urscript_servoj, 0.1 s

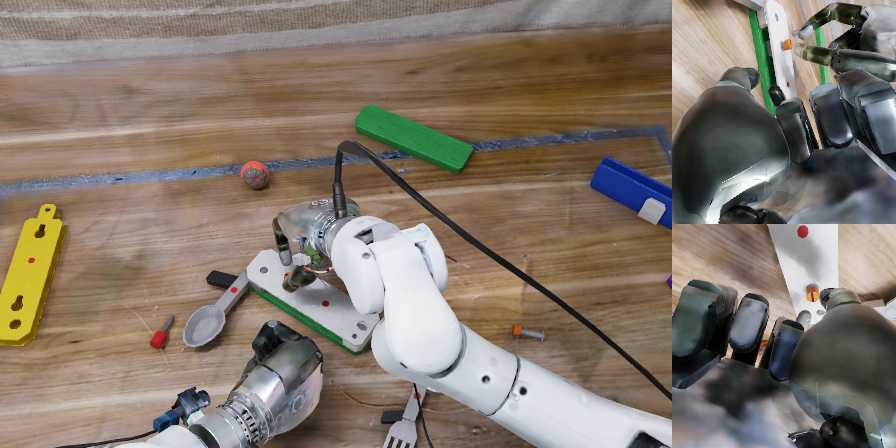R joints -22 -21 -50 -114 -67 -46 60, 530 28 66, 0 26 -96, -100 8 2, 19, tips -8 -145 243, -8 -170 242, 5 -144 145, 30 -140 147, 46 -147 132. L joints -18 64 129 -127 117 25 -25, 428 52 56, 88 10 -47, 21 -96 17, 17, tips -44 150 231, -42 177 229, -22 150 141, 1 149 140, 15 160 128. Camera 29 42 881, 57 -9 -82, -15 -99 0
servoj([-0.3795, -0.3633, -0.8722, -1.9964, -1.1614, -0.8102, 1.0445]) # right
rq_move(205) # right
set_thumb([-0.008, -0.145, 0.243]) # right
set_index([-0.008, -0.170, 0.242]) # right
set_middle([0.005, -0.144, 0.145]) # right
set_ring([0.030, -0.140, 0.147]) # right
set_little([0.046, -0.147, 0.132]) # right
servoj([-0.3182, 1.1189, 2.2564, -2.2125, 2.0409, 0.4360, -0.4390]) # left
rq_move(209) # left
set_thumb([-0.044, 0.150, 0.231]) # left
set_index([-0.042, 0.177, 0.229]) # left
set_middle([-0.022, 0.150, 0.141]) # left
set_ring([0.001, 0.149, 0.140]) # left
set_little([0.015, 0.160, 0.128]) # left

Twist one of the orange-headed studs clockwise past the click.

servoj([-0.3751, -0.3628, -0.8695, -1.9997, -1.1705, -0.8116, 1.0370]) # right
rq_move(196) # right
rq_move(204) # left
set_thumb([-0.043, 0.151, 0.231]) # left
set_index([-0.042, 0.176, 0.229]) # left
